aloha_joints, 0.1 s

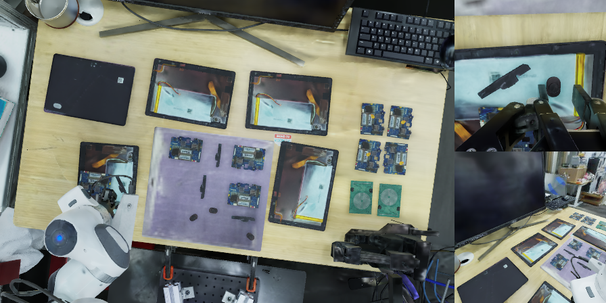R joints 28 11 14 -151 -8 162 -41, 309 294 37, 0 -1 -100, -100 2 0, 33. Camera 522 1 1103, -1 0 -100, 13 -99 0
[0.491, 0.195, 0.246, -2.629, -0.134, 2.831, -0.711, 0.37]

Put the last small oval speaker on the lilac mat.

[0.485, 0.201, 0.245, -2.634, -0.132, 2.853, -0.737, 0.37]
